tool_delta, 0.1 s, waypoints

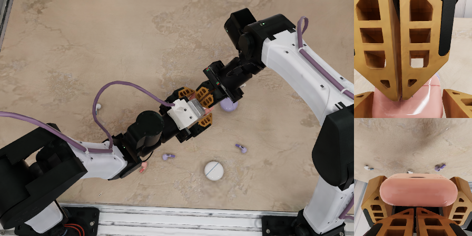R 63 673 265, -63 71 -31, 58 17 -80, 0. L 61 704 268, 76 23 61, 59 17 -79, 60. Camera 802, 1 95 31, 100 -1 0

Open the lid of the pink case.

R515503506499500502500 L500500500501500499493
